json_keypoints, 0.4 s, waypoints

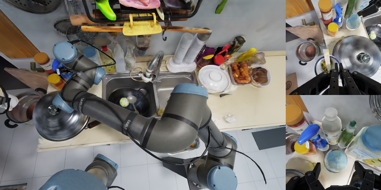R 665 329 199, 42 20 -88, 43 -90 0, 87. L 452 560 317, 26 -9 -96, -31 -95 0, 7. Camera 183 69 863, 37 -13 -92, -15 -99 8
{"right": {"points": [614.3, 305.2, 304.5, 642.3, 377.8, 198.7, 687.9, 280.9, 198.5]}, "left": {"points": [420.3, 570.4, 431.9, 447.7, 547.2, 316.7, 456.1, 572.5, 316.7]}}

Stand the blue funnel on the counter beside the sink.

{"right": {"points": [631.7, 309.6, 251.2, 669.2, 361.5, 145.0, 695.7, 305.0, 145.1]}, "left": {"points": [420.2, 570.3, 431.9, 448.8, 550.3, 316.6, 455.1, 569.3, 316.6]}}
